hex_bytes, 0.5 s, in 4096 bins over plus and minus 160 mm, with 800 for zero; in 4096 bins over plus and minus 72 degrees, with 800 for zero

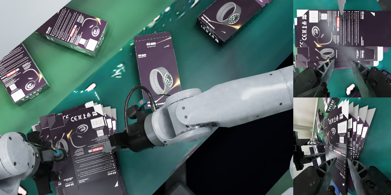R -91 931 110, -71 67 -21, 65 74 18, 26. L -223 933 72, 20 98 5, 27 0 -96, 39. Camera 983, 0 97 25, 100 0 0

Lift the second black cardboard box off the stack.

8066917CD91980C800B2A80280380480080080083D
